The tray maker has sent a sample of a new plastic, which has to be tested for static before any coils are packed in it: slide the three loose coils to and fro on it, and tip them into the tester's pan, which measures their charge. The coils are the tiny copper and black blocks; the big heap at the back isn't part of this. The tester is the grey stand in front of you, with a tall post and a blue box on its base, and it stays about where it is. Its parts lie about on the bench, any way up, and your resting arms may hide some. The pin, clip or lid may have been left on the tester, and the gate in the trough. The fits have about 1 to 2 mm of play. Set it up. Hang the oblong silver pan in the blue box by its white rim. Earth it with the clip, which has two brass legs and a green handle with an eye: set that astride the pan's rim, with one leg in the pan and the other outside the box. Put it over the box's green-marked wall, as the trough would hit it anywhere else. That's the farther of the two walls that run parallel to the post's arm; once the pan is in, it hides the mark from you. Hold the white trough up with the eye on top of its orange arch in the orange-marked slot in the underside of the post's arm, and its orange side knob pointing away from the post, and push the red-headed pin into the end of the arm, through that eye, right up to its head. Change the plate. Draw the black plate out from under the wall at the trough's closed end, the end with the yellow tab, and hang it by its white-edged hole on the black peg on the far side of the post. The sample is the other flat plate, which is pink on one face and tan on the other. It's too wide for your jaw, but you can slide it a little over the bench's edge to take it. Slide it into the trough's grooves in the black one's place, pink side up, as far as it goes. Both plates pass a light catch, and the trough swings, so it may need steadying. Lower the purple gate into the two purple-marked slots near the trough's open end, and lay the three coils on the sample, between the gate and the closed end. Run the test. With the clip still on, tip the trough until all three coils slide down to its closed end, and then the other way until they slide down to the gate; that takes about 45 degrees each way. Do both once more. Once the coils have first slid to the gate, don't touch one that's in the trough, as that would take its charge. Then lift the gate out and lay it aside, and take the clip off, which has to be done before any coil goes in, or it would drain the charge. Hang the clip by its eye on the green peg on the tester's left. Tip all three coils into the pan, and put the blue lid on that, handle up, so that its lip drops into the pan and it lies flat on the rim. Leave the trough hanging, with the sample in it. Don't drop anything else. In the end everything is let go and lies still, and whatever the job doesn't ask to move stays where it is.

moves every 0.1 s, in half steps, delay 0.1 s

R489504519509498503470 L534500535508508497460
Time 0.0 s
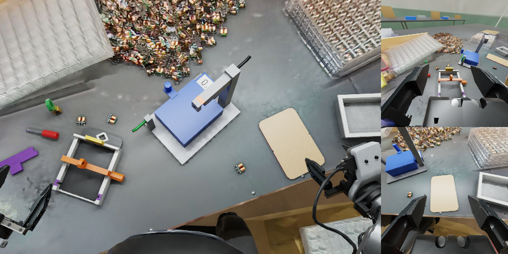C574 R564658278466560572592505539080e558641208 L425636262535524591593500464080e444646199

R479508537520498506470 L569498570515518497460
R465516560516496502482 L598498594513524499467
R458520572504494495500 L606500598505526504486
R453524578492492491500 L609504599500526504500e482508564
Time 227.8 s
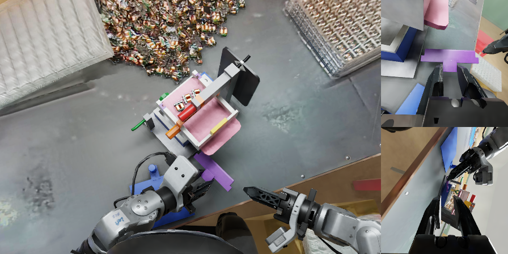C574 R525664261419543539453412500022e569630204 L504672268571554545565474429025e445650215

R497498499 L517484494503506493490
L518484495503504493490
L518484495503506493490
L516486495503504493490
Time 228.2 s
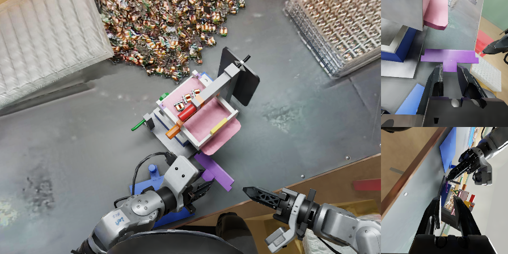C574 R525663261418542539454411500022e569630204 L504672268571553545565474429025e445650215

L514488496504504495490
L513488494504504495490
L512488497502504496490
L512488497502504496490
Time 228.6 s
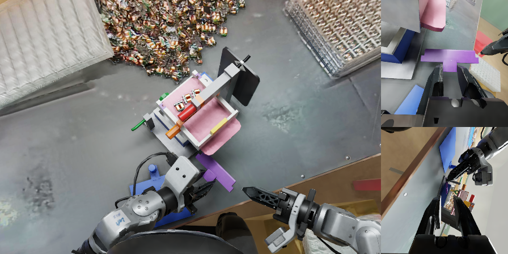C574 R525663261418542539454411500022e569630204 L505672268572553545564473428025e445650215

L511490495502504496490
L511488498504504495490
L511488498504504495490
L512488497501504494490
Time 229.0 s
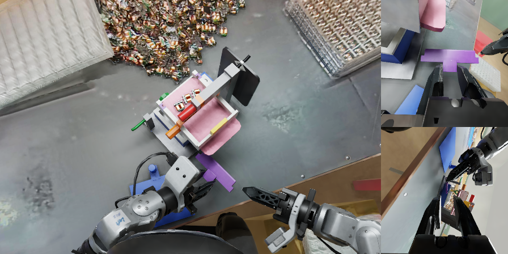C574 R525663261418542539454411500022e569630204 L505672268572553545564474428025e445650215

L511490495
L509490496
L511490495
L511490495
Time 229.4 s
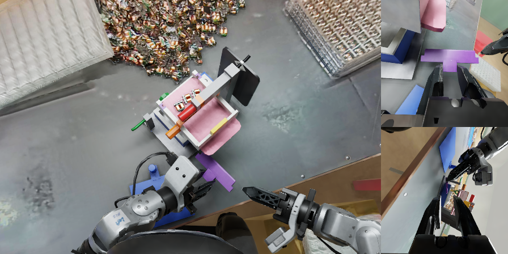C574 R525663261418542539454411500022e569630205 L504672268572553545564474428025e445650215

L511490495502504496490
L511490495
R484508508 L511490495502504496490
R472512516501498502500 L512490497502504496490
R468516516 L512490497502504496490
R478518510 L509490496
R483518506 L509492496
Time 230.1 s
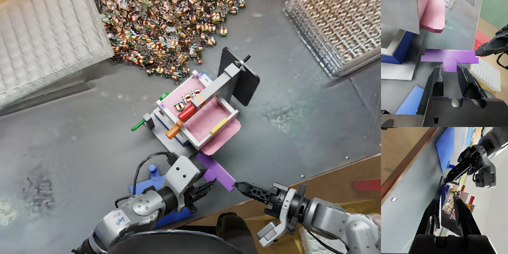C574 R520664264417540539456410499022e567633207 L505672268572553545564474428025e445650215

R485514507 L508492497
R485512507 L508494497
R484510505 L508494497
R484510505 L508494497
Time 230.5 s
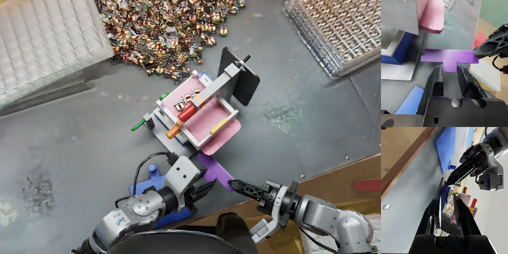C574 R518666265417540539456410499022e566635208 L505671268572552545564474427025e445650215

R486510504 L508494497
R489510505 L508494497
R492508503 L508494497
R497506502 L506494498
